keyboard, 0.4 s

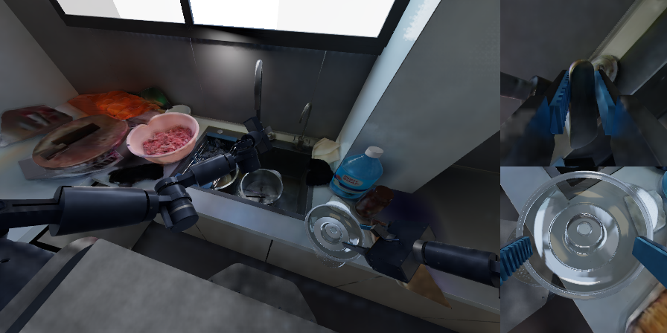R 331 559 173, -36 81 47, 80 1 60, 88. L 75 552 688, 33 47 82, 48 66 -57, 20. Base. Head 17 50. Camera 661, -1 77 64, 100 1 0

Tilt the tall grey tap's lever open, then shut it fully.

L> z26
